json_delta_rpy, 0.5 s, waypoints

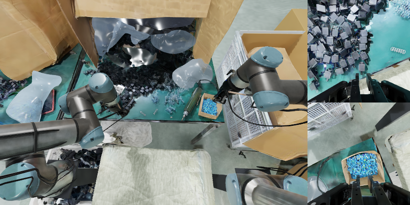R 399 -305 123, 5 13 -99, -91 42 1, 22. L 329 204 42, -1 0 -100, -39 -92 0, 21. Camera 57 -7 745, 45 4 -89, 4 -100 -2

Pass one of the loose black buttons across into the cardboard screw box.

{"right": {"position": {"x": 0.1, "y": 0.0, "z": 0.1}, "rotation": {"roll": 0.0, "pitch": -0.1, "yaw": 0.0}}, "left": {"position": {"x": -2.2, "y": 0.9, "z": -26.5}, "rotation": {"roll": 0.1, "pitch": 0.0, "yaw": 0.1}}}
